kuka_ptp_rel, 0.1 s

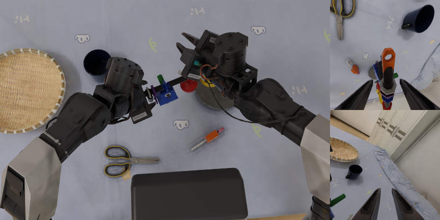R joints 38 109 -103 5 -10 -49, 494 -37 322, 76 46 -45, 64 -49 59, 23. L joints -37 108 -103 37 2 -136, 399 57 230, 37 -43 -83, 92 29 26, 51. Camera 168 32 1002, 23 -2 -97, -8 -100 0

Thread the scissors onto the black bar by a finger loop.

R: PTP_REL {A1 0.03, A2 -0.25, A3 -0.26, A4 0.53, A5 0.01, A6 0.14}
R: GRIP(23.0)
L: PTP_REL {A1 -0.03, A2 -0.42, A3 0.05, A4 0.12, A5 0.02, A6 -0.02}
L: GRIP(51.8)
